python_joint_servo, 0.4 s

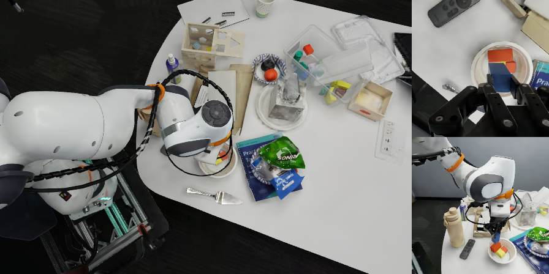R joints 14 -6 -32 -148 -5 142 81, 415 -132 170, -1 2 -100, 99 -10 -1, 29. Camera 280 -306 1076, 15 23 -96, 84 -55 0
arm.servo_j([0.242, -0.096, -0.564, -2.580, -0.089, 2.485, 1.411])
arm.gripper.move(0.029)

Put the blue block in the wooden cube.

arm.servo_j([0.296, -0.142, -0.480, -2.542, -0.117, 2.417, 1.550])
arm.gripper.move(0.000)
